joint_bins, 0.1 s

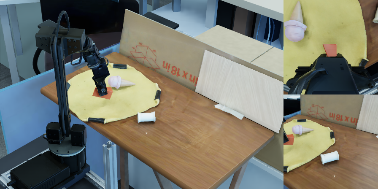R joints 38 -3 36 -17 53 76, 229 123 51, 18 -15 -97, -49 -87 4, 20. Camera -528 -784 861, 58 57 -57, 70 -71 0

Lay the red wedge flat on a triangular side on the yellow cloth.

137 130 134 107 124 155 45
